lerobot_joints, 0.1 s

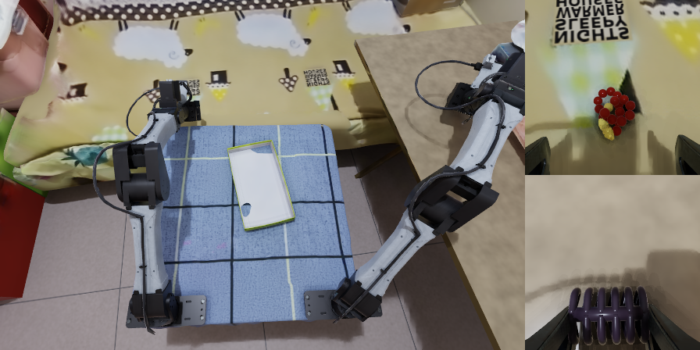R joints -38 137 144 -53 -10 -10, 502 -588 285, 66 -29 -70, -40 -91 -1, 45. L joints 0 148 118 -14 0 0, 659 236 83, 72 0 -70, 1 -100 0, 78. Camera -1 -6 865, 44 -3 -90, -4 -100 2
{"right_j1.pos": -38.5, "right_j2.pos": 136.6, "right_j3.pos": 143.8, "right_j4.pos": -52.5, "right_j5.pos": -10.4, "right_j6.pos": -10.1, "right_grip.pos": 46, "left_j1.pos": 0.4, "left_j2.pos": 148.2, "left_j3.pos": 117.9, "left_j4.pos": -14.1, "left_j5.pos": 0.2, "left_j6.pos": 0.0, "left_grip.pos": 79}

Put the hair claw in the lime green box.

{"right_j1.pos": -37.7, "right_j2.pos": 127.3, "right_j3.pos": 136.7, "right_j4.pos": -54.5, "right_j5.pos": -10.0, "right_j6.pos": -10.1, "right_grip.pos": 41, "left_j1.pos": 0.3, "left_j2.pos": 158.0, "left_j3.pos": 131.9, "left_j4.pos": -20.4, "left_j5.pos": 0.4, "left_j6.pos": 0.3, "left_grip.pos": 79}
